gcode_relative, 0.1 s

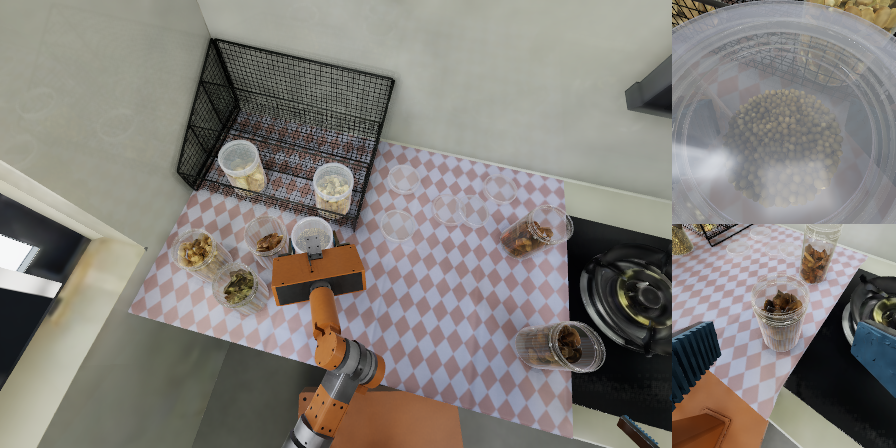R 318 -309 190, 73 26 -63, 34 -94 1, 88. L 629 201 80, 76 12 -64, 17 -99 1, 83. Camera 406 163 704, 39 -2 -92, -2 -100 1

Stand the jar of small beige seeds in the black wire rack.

T2 G91 G1 X-0.1 Y-2.2 Z5.8 A0.0 B0.0 C0.0 S77.5
